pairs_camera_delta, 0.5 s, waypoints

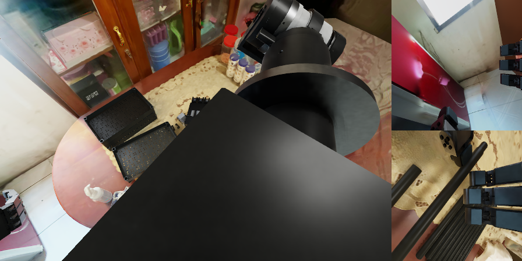R 2 -69 1028, 11 39 91, -76 62 -18, 12, tips -109 -71 126, -96 -95 123, -65 -103 118, -43 -121 111. L -755 347 651, -95 10 31, 11 -81 58, 114, tips -112 42 144, -162 175 129, -136 197 129, -109 215 122. Base. Head -52 62. Camera 929, 0 -47 -88

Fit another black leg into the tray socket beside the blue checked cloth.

R: position x=+5 y=-12 z=-27 rotation rx=+0.2 ry=-0.3 rz=+0.3 grip=-1 thumb thumb_x=+0 thumb_y=+0 thumb_z=+0 middle middle_x=+0 middle_y=+0 middle_z=+0 ring ring_x=+0 ring_y=+0 ring_z=+0 | L: position x=-1 y=+0 z=+1 rotation rx=+0.1 ry=-0.1 rz=+0.2 thumb thumb_x=+0 thumb_y=+0 thumb_z=+0 index index_x=+0 index_y=+0 index_z=+0 middle middle_x=+0 middle_y=+0 middle_z=+0 ring ring_x=+0 ring_y=+0 ring_z=+0 | base forward=+0 left=+0 turn_left=-0.1 | head pan=+0.1 tilt=+0.0
